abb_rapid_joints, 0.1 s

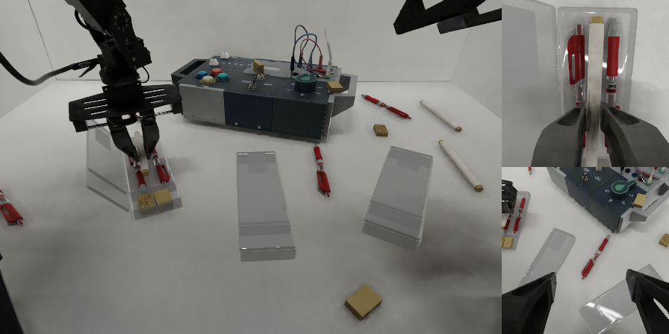R joints 30 -53 63 3 33 2, 211 -163 255, 60 41 -69, 49 -87 -9, 68. L joints -22 15 41 17 27 -60, 311 191 42, 16 6 -98, 39 -92 0, 10. Camera -104 13 312, 81 0 -59, -1 -100 0
T_ROB_R: MoveAbsJ [30.1,-53.5,63.5,2.6,33.5,1.9], vmax, fine, tool0;
T_ROB_R: g_MoveTo 68.4;
T_ROB_L: MoveAbsJ [-22.3,15.0,40.7,16.9,27.1,-60.3], vmax, fine, tool0;
T_ROB_L: g_MoveTo 10.3;

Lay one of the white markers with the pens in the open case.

T_ROB_L: MoveAbsJ [-23.1,16.7,40.5,19.0,25.6,-63.9], vmax, fine, tool0;
T_ROB_L: g_MoveTo 0.0;
